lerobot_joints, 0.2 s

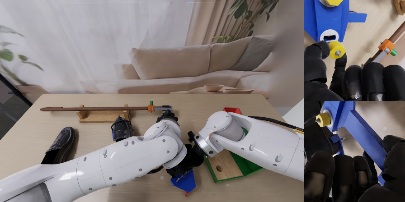R joints -43 -40 15 -91 -136 -29 -65, 342 -89 76, 17 9 -98, 45 -89 -1, 26, tips -11 -131 201, 8 -165 202, -4 -124 119, -5 -129 104, 21 -117 96. L joints 49 -81 -17 -90 84 20 -63, 451 -71 111, -7 -1 -100, 99 -15 -7, 19, tips -13 143 202, 7 163 189, -4 128 108, 4 136 94, 15 128 80. Camera 161 -10 622, 70 1 -72, 0 -100 -1
{"right_j1.pos": -43.0, "right_j2.pos": -40.0, "right_j3.pos": 14.7, "right_j4.pos": -90.6, "right_j5.pos": -136.0, "right_j6.pos": -29.2, "right_j7.pos": -65.1, "right_grip.pos": 30, "right_thumb_x.pos": -10.8, "right_thumb_y.pos": -130.7, "right_thumb_z.pos": 201.5, "right_index_x.pos": 8.0, "right_index_y.pos": -165.0, "right_index_z.pos": 201.8, "right_middle_x.pos": -3.9, "right_middle_y.pos": -123.5, "right_middle_z.pos": 119.5, "right_ring_x.pos": -4.8, "right_ring_y.pos": -129.0, "right_ring_z.pos": 103.9, "right_little_x.pos": 20.6, "right_little_y.pos": -117.4, "right_little_z.pos": 96.4, "left_j1.pos": 49.1, "left_j2.pos": -81.0, "left_j3.pos": -17.5, "left_j4.pos": -89.5, "left_j5.pos": 84.4, "left_j6.pos": 20.2, "left_j7.pos": -62.8, "left_grip.pos": 20, "left_thumb_x.pos": -12.9, "left_thumb_y.pos": 143.1, "left_thumb_z.pos": 201.9, "left_index_x.pos": 6.7, "left_index_y.pos": 163.3, "left_index_z.pos": 189.3, "left_middle_x.pos": -3.9, "left_middle_y.pos": 127.5, "left_middle_z.pos": 107.7, "left_ring_x.pos": 4.4, "left_ring_y.pos": 136.1, "left_ring_z.pos": 94.1, "left_little_x.pos": 14.7, "left_little_y.pos": 128.0, "left_little_z.pos": 80.0}

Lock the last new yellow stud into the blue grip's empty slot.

{"right_j1.pos": -43.0, "right_j2.pos": -40.0, "right_j3.pos": 14.7, "right_j4.pos": -90.6, "right_j5.pos": -136.0, "right_j6.pos": -29.2, "right_j7.pos": -65.1, "right_grip.pos": 0, "right_thumb_x.pos": -10.8, "right_thumb_y.pos": -130.6, "right_thumb_z.pos": 201.5, "right_index_x.pos": 8.0, "right_index_y.pos": -165.0, "right_index_z.pos": 201.8, "right_middle_x.pos": -3.8, "right_middle_y.pos": -123.5, "right_middle_z.pos": 119.6, "right_ring_x.pos": -4.7, "right_ring_y.pos": -128.9, "right_ring_z.pos": 104.0, "right_little_x.pos": 20.6, "right_little_y.pos": -117.4, "right_little_z.pos": 96.4, "left_j1.pos": 49.9, "left_j2.pos": -81.3, "left_j3.pos": -16.5, "left_j4.pos": -88.8, "left_j5.pos": 86.5, "left_j6.pos": 22.3, "left_j7.pos": -63.0, "left_grip.pos": 0, "left_thumb_x.pos": -13.2, "left_thumb_y.pos": 142.9, "left_thumb_z.pos": 202.0, "left_index_x.pos": 6.5, "left_index_y.pos": 163.6, "left_index_z.pos": 189.5, "left_middle_x.pos": -3.9, "left_middle_y.pos": 127.5, "left_middle_z.pos": 107.7, "left_ring_x.pos": 4.4, "left_ring_y.pos": 136.1, "left_ring_z.pos": 94.1, "left_little_x.pos": 14.8, "left_little_y.pos": 128.0, "left_little_z.pos": 80.1}
